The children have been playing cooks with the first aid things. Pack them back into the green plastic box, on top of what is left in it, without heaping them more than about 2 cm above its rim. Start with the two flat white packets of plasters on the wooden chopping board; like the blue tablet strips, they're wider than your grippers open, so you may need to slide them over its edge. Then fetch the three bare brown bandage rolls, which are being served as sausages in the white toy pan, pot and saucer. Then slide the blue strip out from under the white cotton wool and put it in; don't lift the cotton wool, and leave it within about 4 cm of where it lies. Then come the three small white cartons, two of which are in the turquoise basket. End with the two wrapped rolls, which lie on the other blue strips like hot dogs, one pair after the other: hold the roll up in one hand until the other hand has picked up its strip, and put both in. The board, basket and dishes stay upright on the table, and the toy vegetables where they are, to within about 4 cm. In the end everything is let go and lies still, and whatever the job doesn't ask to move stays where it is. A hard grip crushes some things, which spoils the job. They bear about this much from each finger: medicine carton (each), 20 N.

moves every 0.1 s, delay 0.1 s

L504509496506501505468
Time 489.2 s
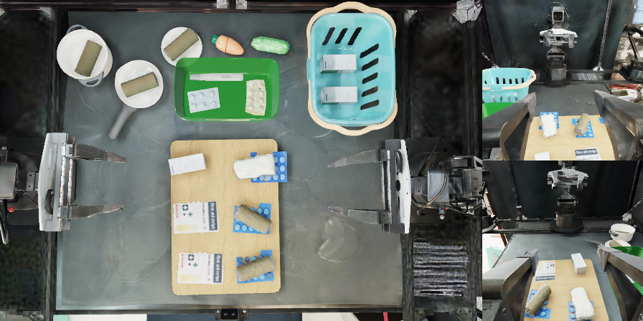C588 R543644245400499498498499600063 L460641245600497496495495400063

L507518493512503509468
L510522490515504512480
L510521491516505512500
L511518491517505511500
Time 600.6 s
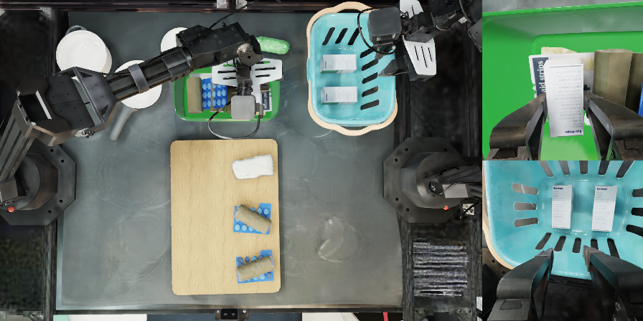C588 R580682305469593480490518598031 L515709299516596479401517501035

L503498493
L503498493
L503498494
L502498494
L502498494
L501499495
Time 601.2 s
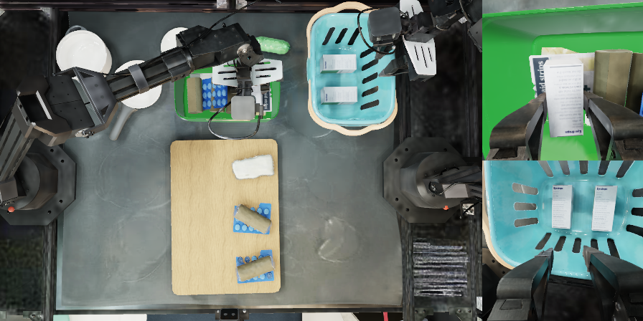C588 R580682305469593480490518598031 L515709299516596478402517502035

L501499496
L501499497
L500499498
L500499498
R495513497500501500525 L500499498500501500514
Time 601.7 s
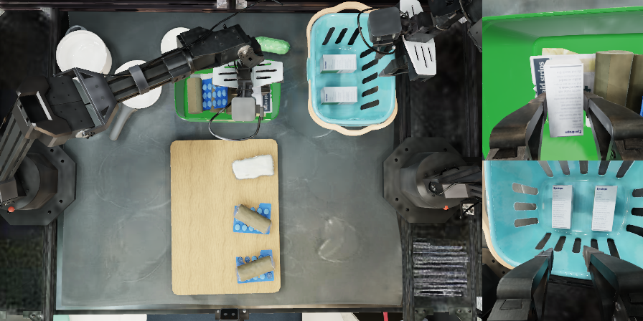C588 R580682305469593480490518598031 L515709298516596478402517502035

R491526493500501500525 L500498498500501500508
R487536490500501500514
R485540487 L498498506
R488534489 L498498508
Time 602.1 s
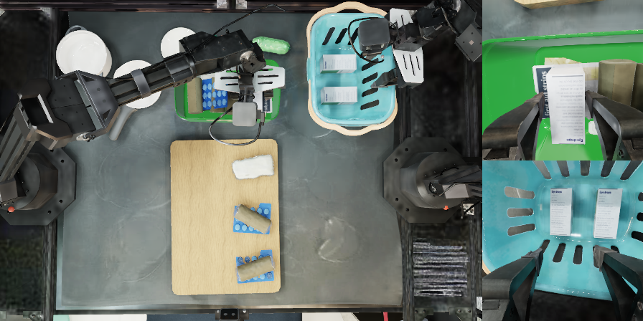C588 R576691303469593481491517598055 L516709296516596477402517504044

R488535489 L497486509
R488537489 L495474511
R489532489 L496470510501498499500
R491526491 L499458508502494498500
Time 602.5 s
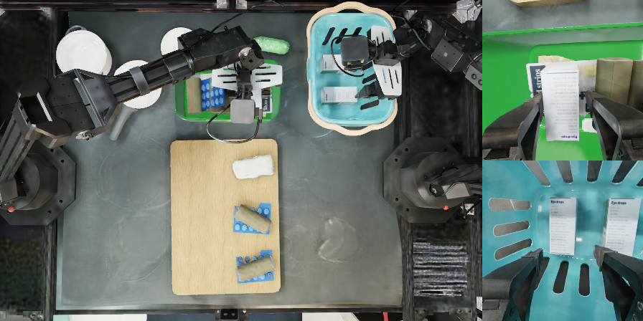C588 R572703300469593481492517598055 L513707297513596476401514504044

R492525492 L500450505502490499500
R493525492 L501445502503489500500
R493524492 L494449493503488500500
R494523492 L488454484504486500500
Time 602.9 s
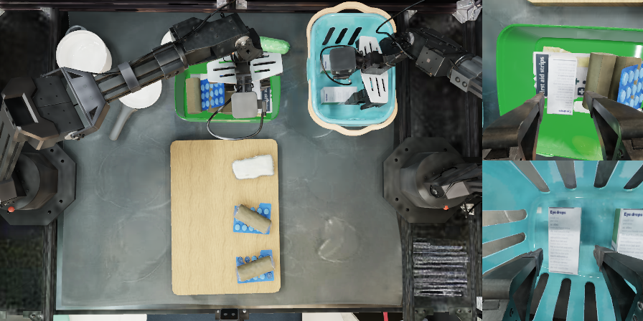C588 R569710299468593481492517598055 L511694298513597479401511490044

R494521493 L484462478503487501500
R497514494 L480475472503489501500
R499507495 L476484470502489502500
R500503496 L474488469502489501500
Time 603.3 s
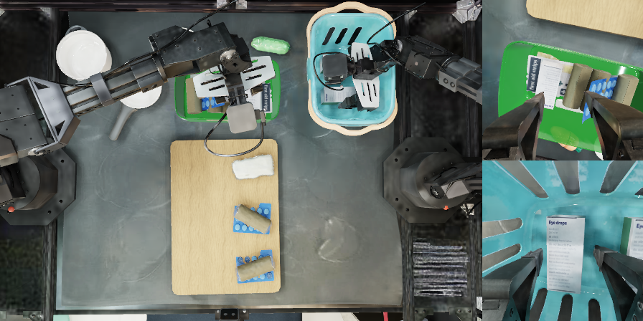C588 R568715298468593482492517598055 L504686288513598484403508475044

R500503496 L483491479502493500500
R500503496 L482493479502493501500
R501503496 L478494476502490501500
R500502497 L474493470502489501500
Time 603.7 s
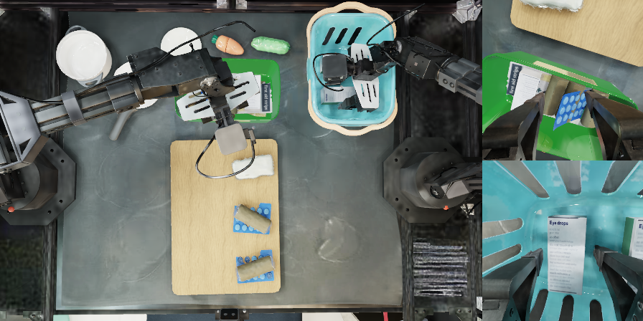C588 R568715297468593481492517598055 L497684280511598486407506464044

L483494478501494500500
L482496478501494501500
L478497477502491502500
L474496471502490502500
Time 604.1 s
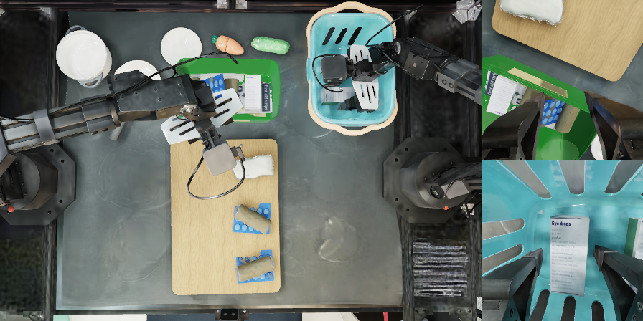C588 R568715297469593481492518598055 L489683271510599488411504455044

L483497478501494501500
L483497479501493501500
L478498477502491502500
L474498471502490502500
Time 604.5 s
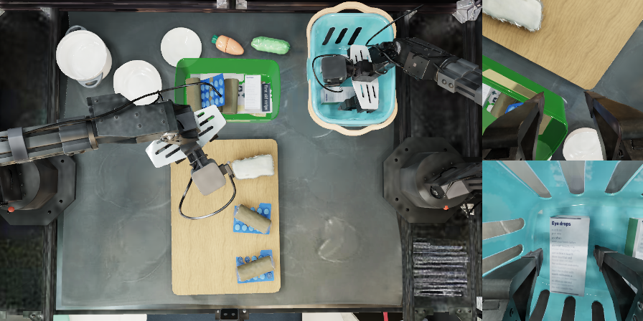C588 R568715297469593481492518598055 L482682263508599491416502445044

L483498478502494501500
L482499479501494501500
L478499477501491502500
L474499471502490502500
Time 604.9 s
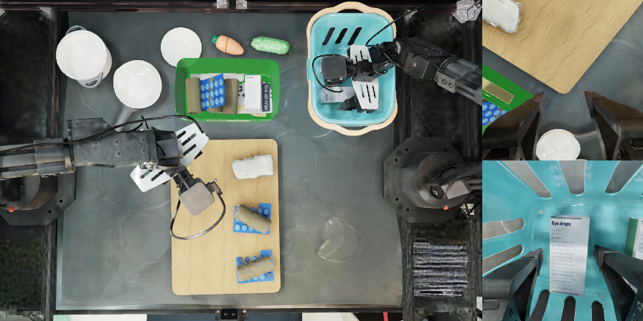C588 R568715297469593481492518598055 L475681254507599492422500437044

L482500479502494501500
L481500479501494502500
L478501478501491503500
L477500474501491503500
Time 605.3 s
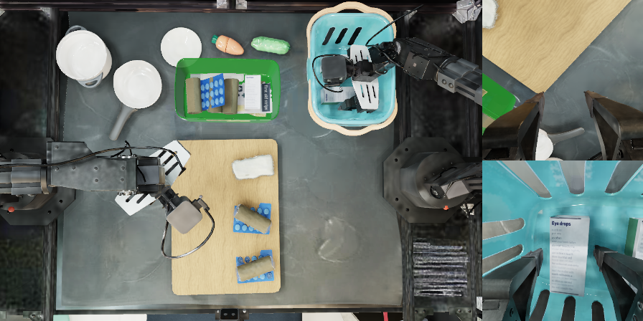C588 R568715297469593481492518598055 L467681245505600494430499429044

L482501479502494502500
L485501484502495502500
L487501487501495501500
L488501488501496501500
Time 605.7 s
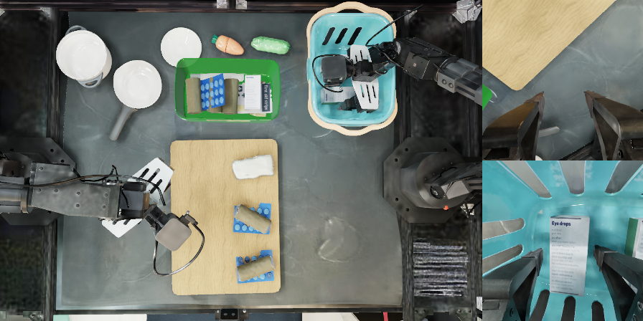C588 R568715297469593481492518598055 L461680238503600495435499424044

L490502489501496502500
L492502492501497502500
L494502493
L494502494501498501500
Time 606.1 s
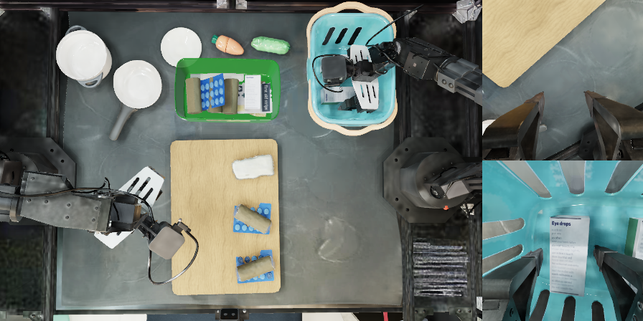C588 R568715297469593481492518598055 L458680234502600495438498422044

L494502494501497501500
L495502494501497501500
L496502495
L498502498
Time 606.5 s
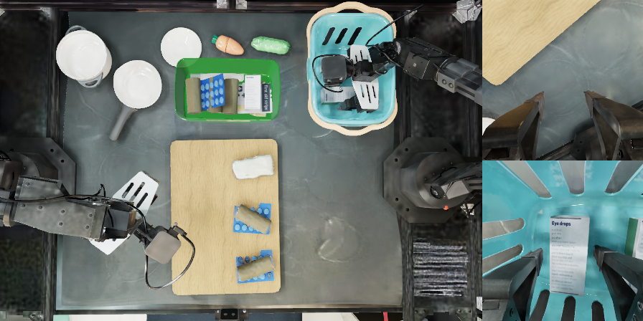C588 R568715297469593481492518598055 L456680232502600496440498420044

L500503500
L500503501
L501502500
L501503500
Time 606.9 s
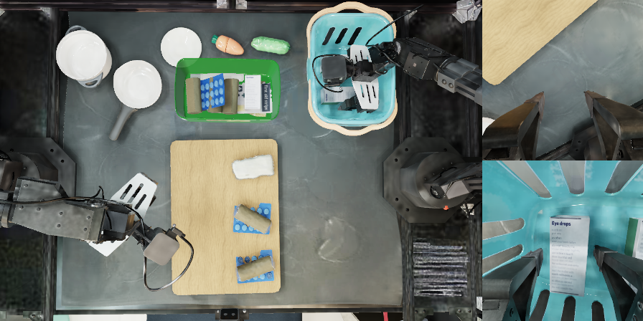C588 R568715297469593481492518598055 L456680232502600496440497420044

L501502500
L501502500
L501503500
L501502500
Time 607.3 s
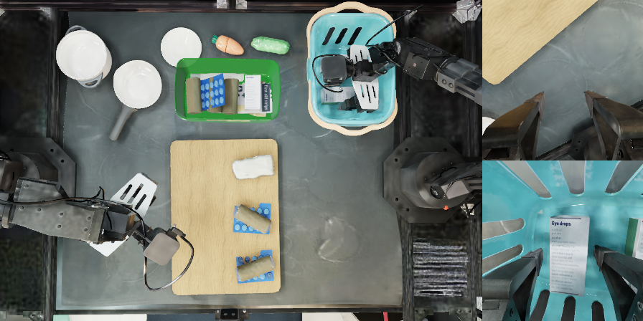C588 R568715297469593481492518598055 L456680232501600496440498420044

hold
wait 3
R500501500500501500495
R500500500500501500495
R500500500500501500494
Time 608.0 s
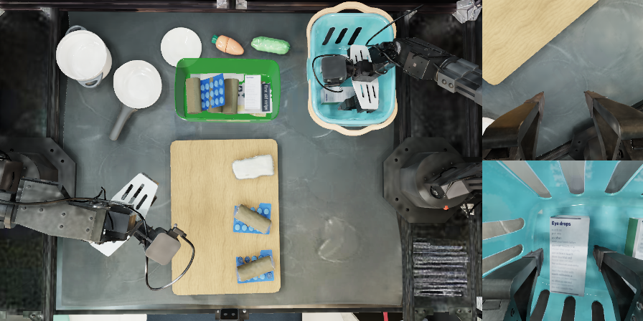C588 R568715297469593481492517598051 L456680232501600496440498420044

R500501500500501500494
R500500500500501500494
R500500500500501500494
R500500500500500500494
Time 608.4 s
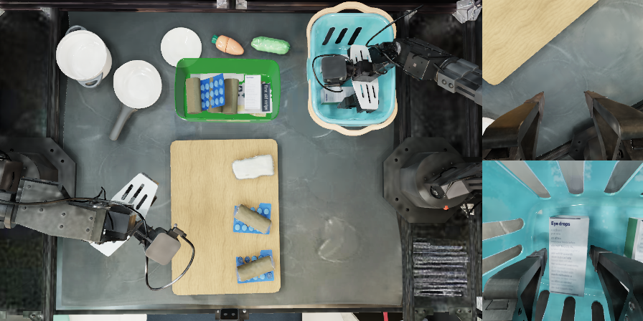C588 R568715297469593481492518598044 L456680232501600496440498420044

R501500500500500500494
R500500500500500500494
R500500500500500500494
R500500500500500500495
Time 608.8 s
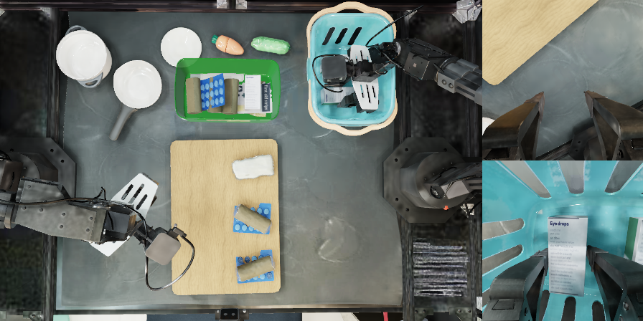C588 R568715297469593481492518598039 L456680232501600496440498420044

R500500500500500500495
R500500500500500500507
hold
R504485503
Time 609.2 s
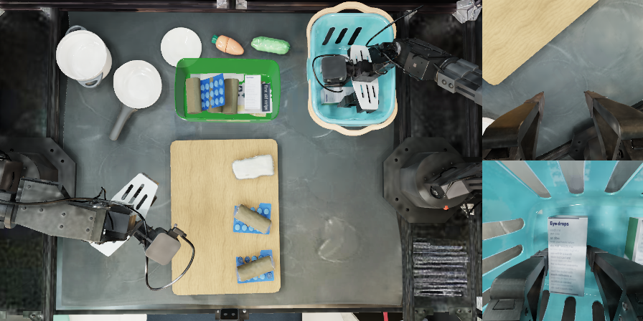C588 R568715297469593481492518598038 L456680232501600496440498420044

R508470506
R507449508
R504436510
R497430507
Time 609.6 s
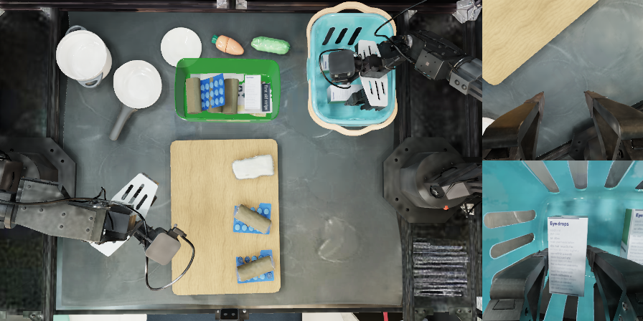C588 R570702297469593479493520598038 L456680232501600496440498420044

R492429506
R474440504
R456451501
R449470499
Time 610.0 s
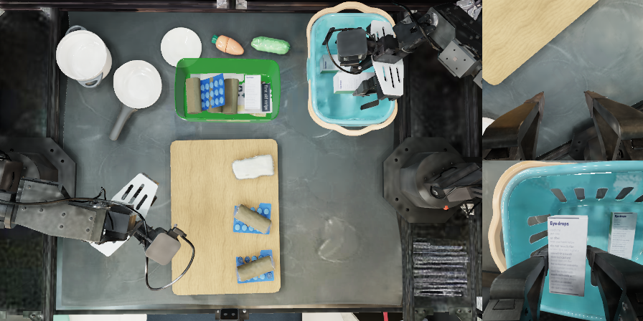C588 R563682297469593480494519598038 L456680232501600496440498420044

R451484499
R454493501
R466494503
R466495503
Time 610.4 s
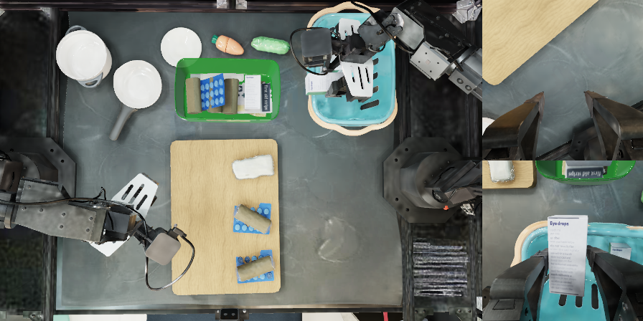C588 R548680295470593479493519598038 L456680232501600496440498420044

R462494503
R455495501
R466495501
R466495502
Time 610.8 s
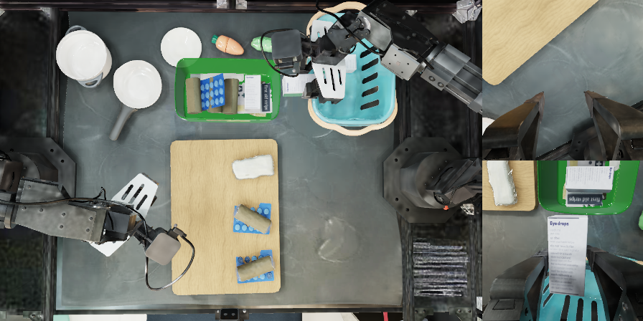C588 R537680294470593479493520598038 L456680232501600496440498420044

R462497503
R455497501
R465496501
R471506502502500502500
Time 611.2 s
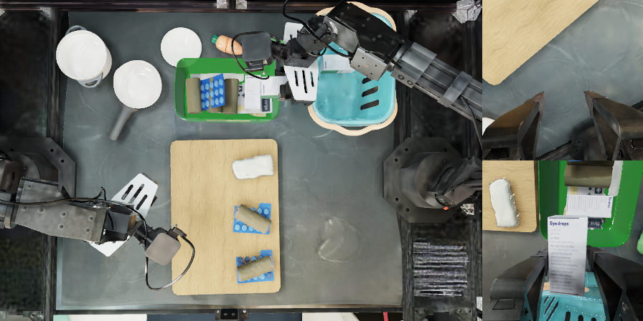C588 R525681293470593479493520598038 L456680232501600496440498420044

R472516503502501502500
R470523503502501502500
R477514502502500503500
R484514502502500503500
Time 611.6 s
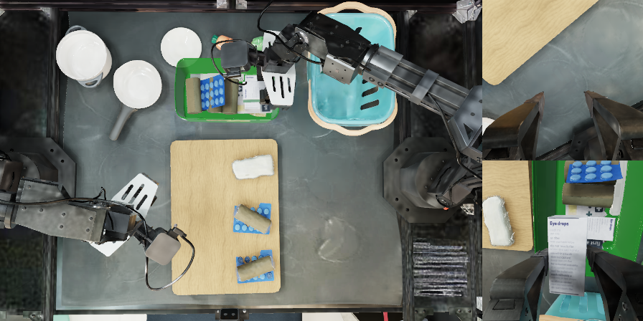C588 R517690293471593479494520598038 L456680232501600496440498420044

R489516503502500503500
R492520501
R494519499
R496512499
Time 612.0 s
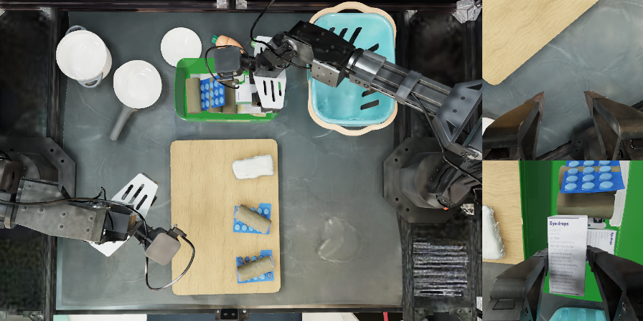C588 R515697293469593480494519598038 L456680232501600496440498420044

R495508499
R495507499
R494507498
R494505498
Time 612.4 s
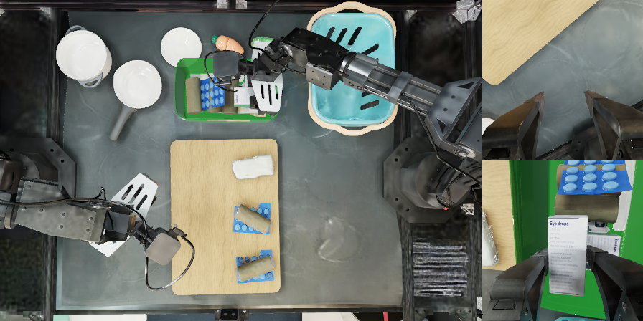C588 R514701293469593480494519598038 L456680232501600496440498420044

R495504499
R495504499
R495504499
R496502499
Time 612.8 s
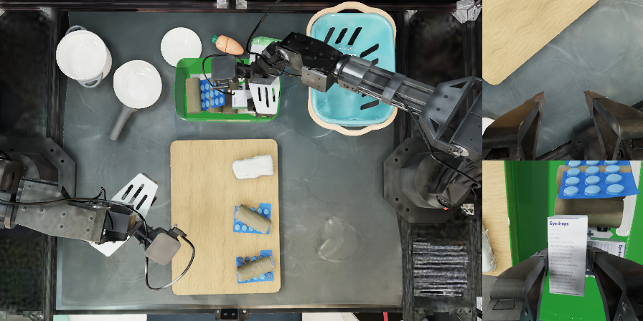C588 R513704292469593480494519598038 L456680232501600496440498420044

R497499499
R497497500
R498497500
R498496500
R498496500
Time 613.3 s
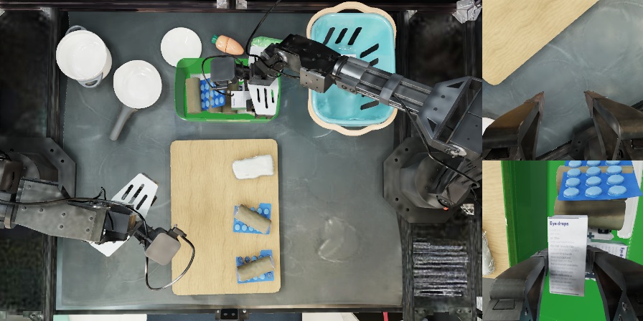C588 R513705292469593480494519598038 L456680232501600496440498420044

R498496500
R498497500
R498497500
R499497501
R499497501
R499497501
R499497501
R499497501
R499498500
R499498500
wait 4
R500499500500501500514
R500500501500501500505
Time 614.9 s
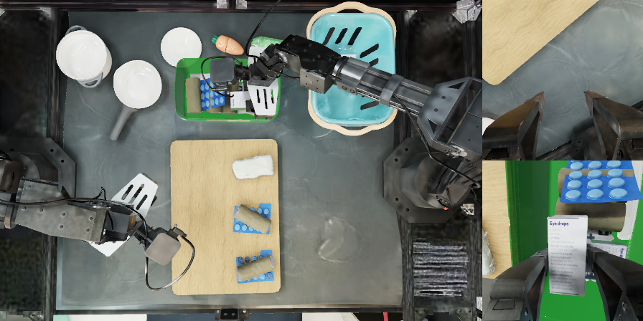C588 R512704292468593481493518598042 L456680232501600496440498420044

hold
hold
hold
hold
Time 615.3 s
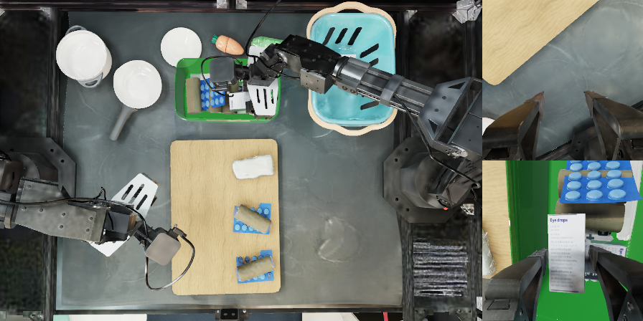C588 R512704292468593481493518598044 L456680232501600496440498420044

hold
R505486503
R509472506
R512453508504501500500
R515442510508502501500
R523452512509502501500
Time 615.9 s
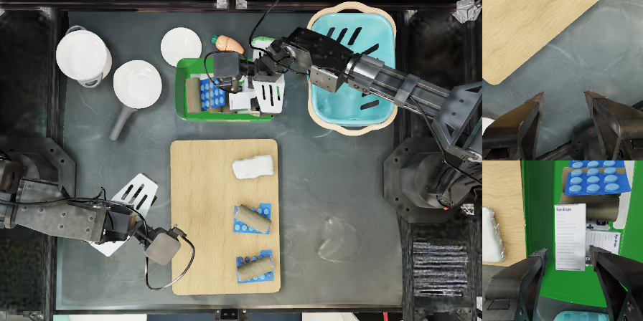C588 R516691293469594484494515599044 L456680232501600496440498420044

R531468512508502500500
R538480513507503499500
R529492510504502499500
R530498509504502499500
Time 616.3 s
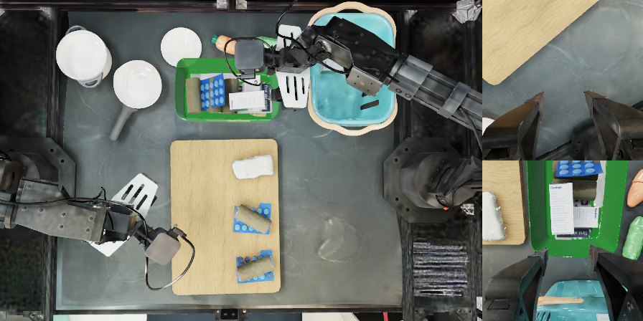C588 R525680296466594494497505600044 L456680232501600496440498420044

R536502509504501498500
R542501512505502499500
R532503510503502499500
R532503510503502499500
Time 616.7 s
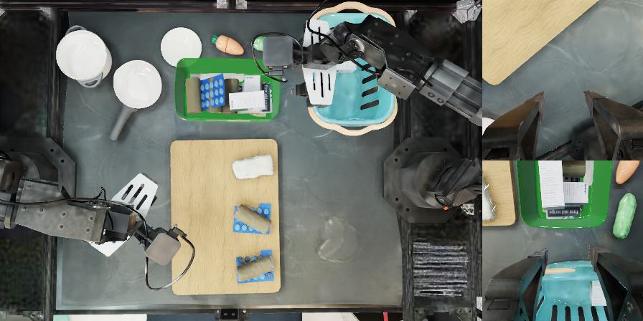C588 R537678299466594500498500600044 L456680232501600496440498420044

R536504509504501498500
R542503511505502498500
R532505509503502498500
R532505509503502498500
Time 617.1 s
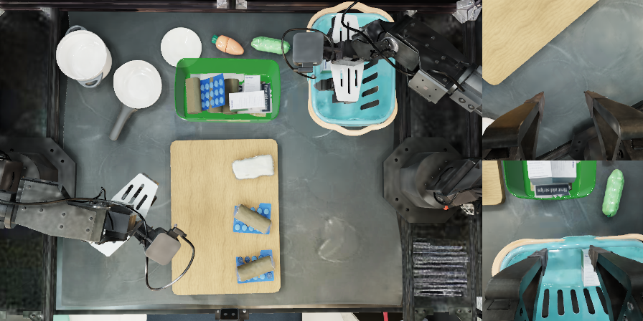C588 R548677302466594506500494600044 L456680232501600496440498420044

R536505509503501498500
R542504511504502498500
R532506509502502498500
R532507508502502498500
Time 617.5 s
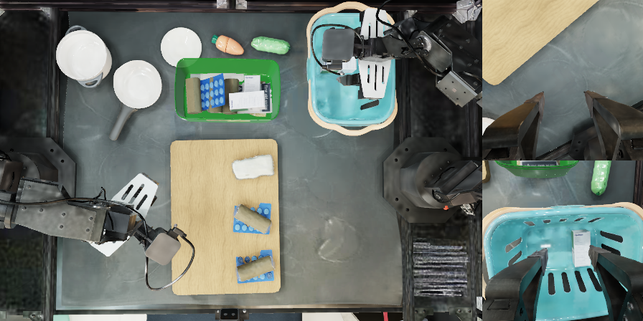C588 R560676305466593512501488599044 L456680232501600496440498420044

R533507507503502498500
R535507509503502498500
R531508508502502498500
R520509504
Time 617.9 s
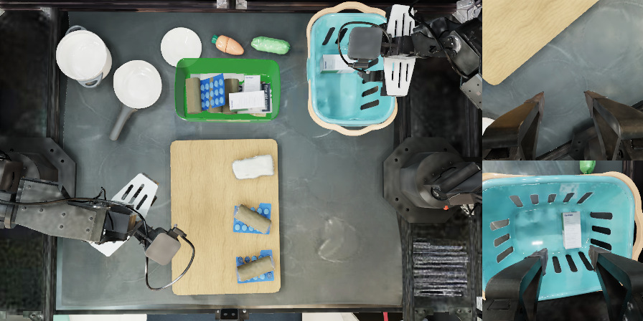C588 R570675308467593518502482598044 L456680232501600496440498420044

R515512503499502499500
R513514503499501499500
R513515503500501499500
R512515502
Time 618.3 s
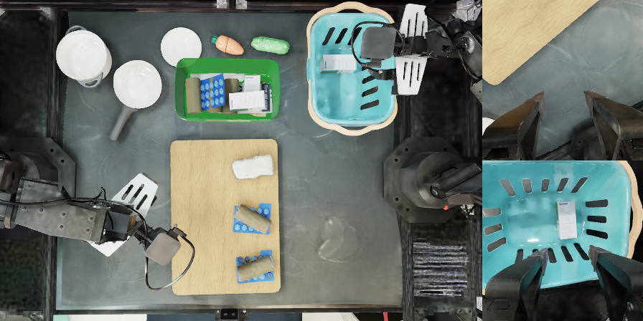C588 R575677309467592520503479598044 L456680232501600496440498420044

R510514501499501499500
R510513502
R510514502499502499500
R510514502
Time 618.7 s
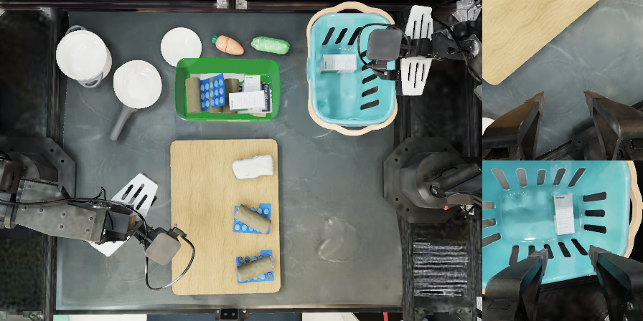C588 R577678310467592523503477597044 L456680232501600496440498420044

R508513501
R505510500
R503510500498500498500
R502509500498500498500
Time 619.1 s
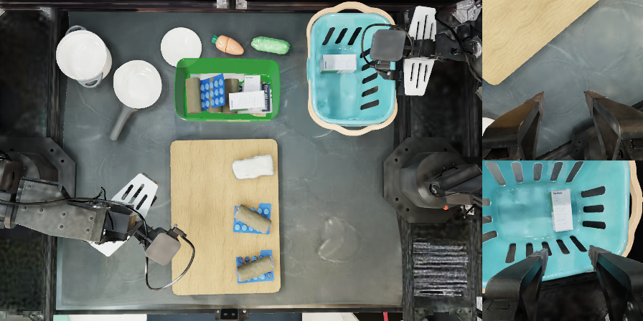C588 R579679310467591524504476597044 L456680232501600496440498420044

R502510499497500498500
R502510499497500499500
R502509499497500499500
R501506499
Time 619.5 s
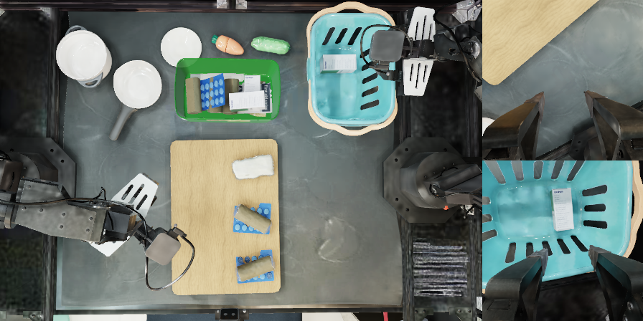C588 R579681310468592522503477597044 L456680232501600496440498420044

R501503500
hold
hold
hold
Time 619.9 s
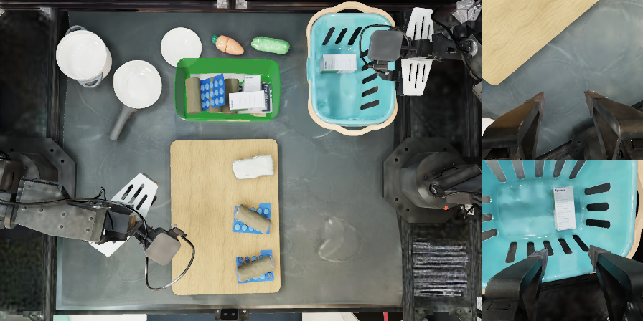C588 R579681310468592522504478598044 L456680232501600496440498420044

hold
hold
R495513503500500500512
R491526506500500500512
R487534508501500500508
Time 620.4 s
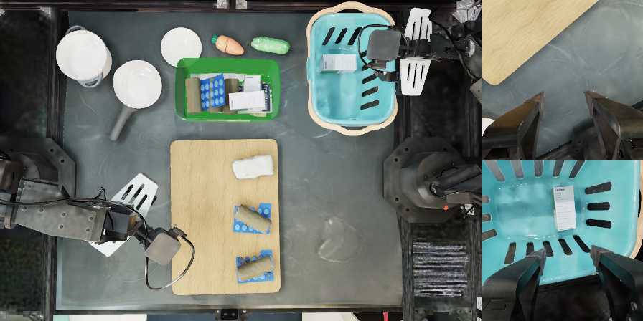C588 R579686311468592521505479598054 L456680232501600496440498420044

R485538507
R487531505
R487531505
R487532506
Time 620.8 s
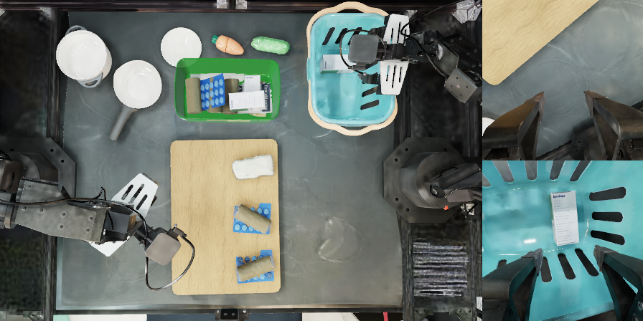C588 R574698314469592522505479598055 L456680232501600496440498420044

R488528505
R489524504
R491520503
R492517503
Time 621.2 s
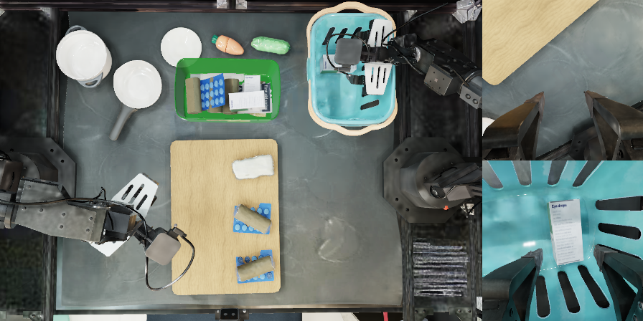C588 R571707316468592522505479598055 L456680232501600496440498420044

R493513502
R494510501
R494508501
R494508501
